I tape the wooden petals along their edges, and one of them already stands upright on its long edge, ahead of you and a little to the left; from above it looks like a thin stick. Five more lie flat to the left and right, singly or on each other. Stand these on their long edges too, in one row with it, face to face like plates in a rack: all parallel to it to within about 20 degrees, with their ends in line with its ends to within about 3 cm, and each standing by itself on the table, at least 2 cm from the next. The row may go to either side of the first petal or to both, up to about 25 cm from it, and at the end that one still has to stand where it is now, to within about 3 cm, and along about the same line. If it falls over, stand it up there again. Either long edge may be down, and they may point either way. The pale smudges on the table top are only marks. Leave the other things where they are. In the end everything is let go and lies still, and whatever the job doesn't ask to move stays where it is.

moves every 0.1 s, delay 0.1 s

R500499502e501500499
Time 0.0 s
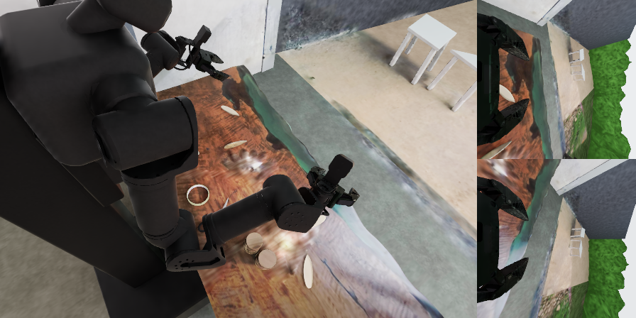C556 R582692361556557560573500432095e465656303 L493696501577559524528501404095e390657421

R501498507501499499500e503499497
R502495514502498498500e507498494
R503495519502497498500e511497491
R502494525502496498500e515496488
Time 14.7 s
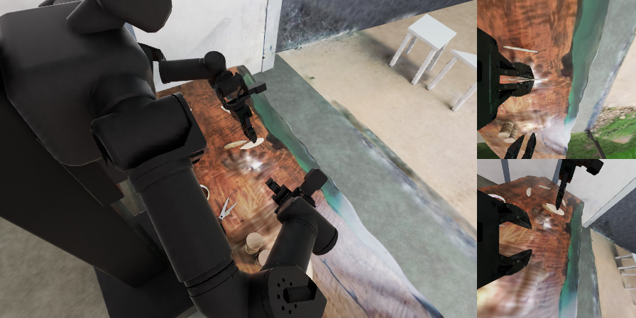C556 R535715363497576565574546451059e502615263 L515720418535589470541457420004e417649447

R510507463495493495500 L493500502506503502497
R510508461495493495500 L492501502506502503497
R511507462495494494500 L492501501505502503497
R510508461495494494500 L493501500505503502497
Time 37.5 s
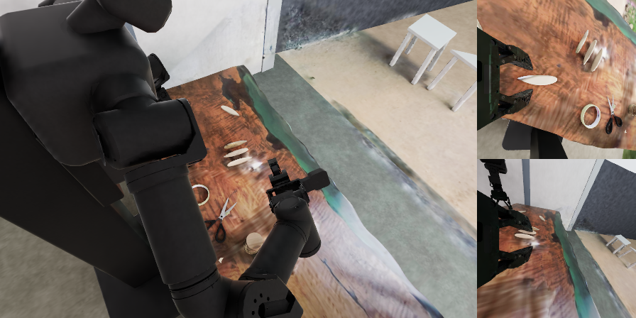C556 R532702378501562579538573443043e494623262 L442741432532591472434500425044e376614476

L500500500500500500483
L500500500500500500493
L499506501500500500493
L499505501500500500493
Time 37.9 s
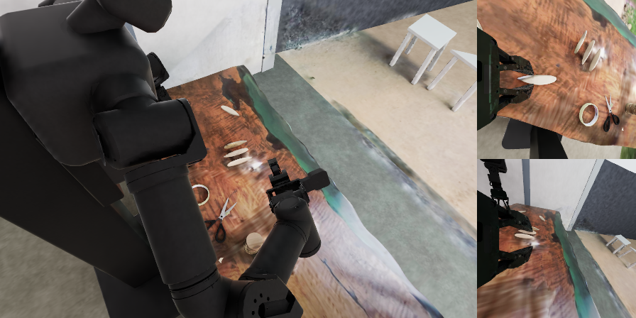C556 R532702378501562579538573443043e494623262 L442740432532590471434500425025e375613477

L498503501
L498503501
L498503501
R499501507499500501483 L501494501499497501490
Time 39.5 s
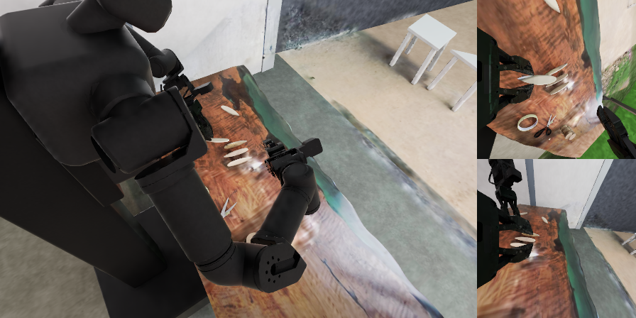C556 R527703401490568572537570439027e501636283 L473726429549577459483462409025e382618476

R496499526498498502500 L537492500490484500490e507518491
R494498527499497502500 L536492499489485500490e507519490
R494499527499497502500 L534493498489485501504
R494501526498497502500 L535493500489484501500
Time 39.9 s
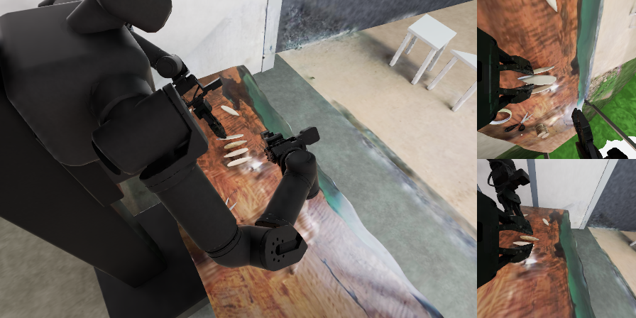C556 R525704410485570570537569438027e504639293 L488723428558570459504447415025e385625473

R494502526498497501500 L536492499489485500490
R494503524499498501500 L532493500491486500490
R494504520499498501500 L527493499492488500504
R495505515499498501500 L521495499493491500500
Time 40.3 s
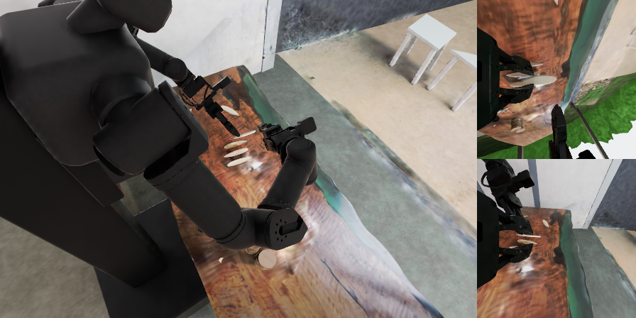C556 R523705419482572567538568438027e506641302 L501720427566565462521436427025e389631470

R497502510 L512497500496495500490
R498503507 L510497501497495500490
R497505506 L511497500497495500504
R497505506 L511497499497495500500
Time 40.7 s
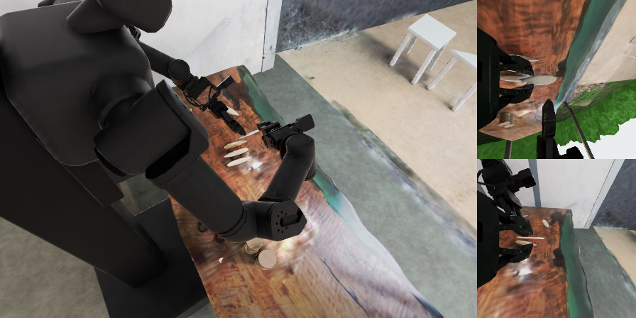C556 R522707423481572567538568438027e507641307 L507718427569563464527431433025e391633468

R497503506 L510497500497496500490
R498503506499499501500 L508497500497497500490
R498503506 L508497501498496500504
R498502506 L509497501498496500500
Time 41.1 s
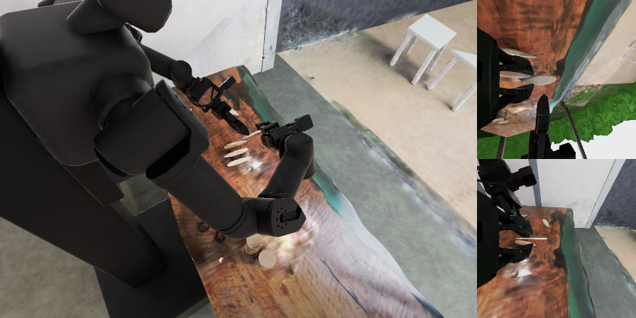C556 R521709424480572566538568437027e507642309 L510717427571561465531428438025e392635466

R497503505 L508498499498497500490
R498502503 L505499500
R499500502 L502499501499499500504
hold
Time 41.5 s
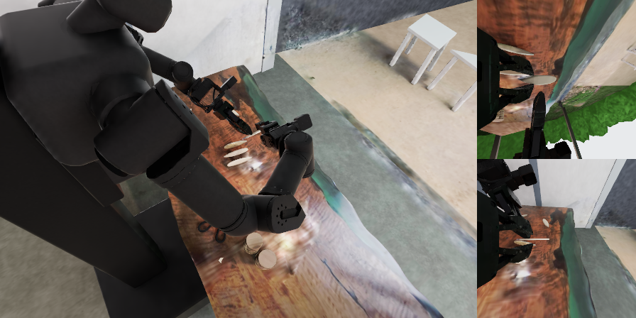C556 R521710425479572566538568437027e507642310 L513717426572561466533427440025e393636466

L500499501500500500490
hold
L500499500500500500504
hold
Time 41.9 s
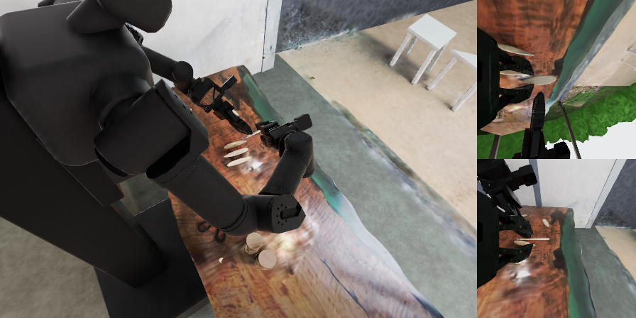C556 R521710425479572566538568437027e507642310 L513717427572561466534427440025e393636466

L501499499500500500490
hold
L501499500500500500504
R498506504
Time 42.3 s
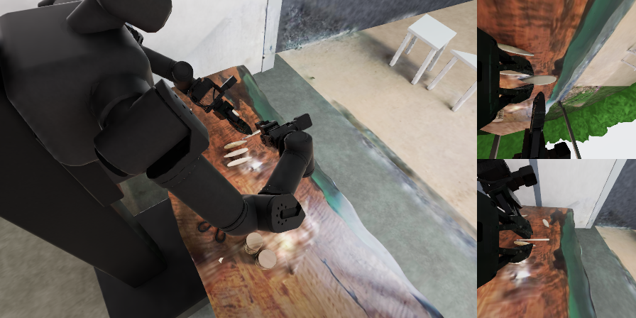C556 R521710426479572566538568437027e507642311 L513717427572561466534427440025e393636466

R496510507 L501499500500500500490
R494509508
R495507506 L501499500500500500504
R497506505
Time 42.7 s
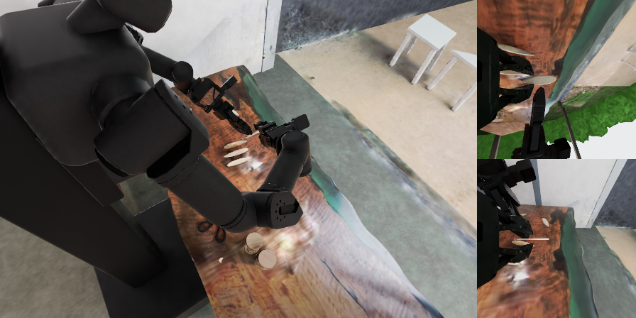C556 R519713428479572566538568437027e507642313 L513717427572561466534427440025e393636466

R498505504501500500492 L500499500500500500490
R498504505501500500492
R498505505500500501494 L500499500500500500504
R497505505
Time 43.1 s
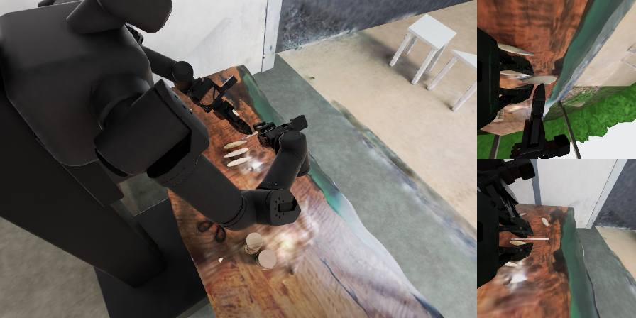C556 R519715430479572566538568438021e506643315 L513717426572561466534427441025e393636466

R499503503500500500480 L500499500500500500490
R499501501500500500480
R500499500500500500488 L500500500500500500504
hold
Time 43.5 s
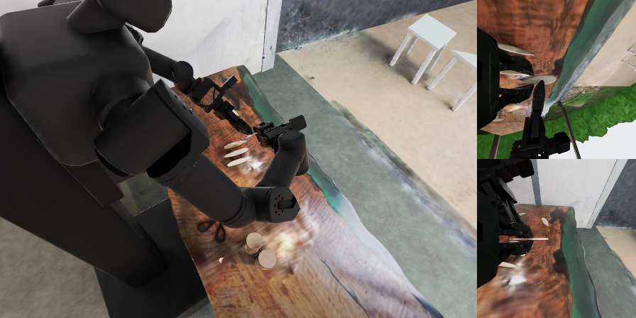C556 R518716431479572566538568438004e506643316 L513717426572561466534427441025e393636466

L500500500500500500490
hold
L500500500500500500519
L500500500500500500519
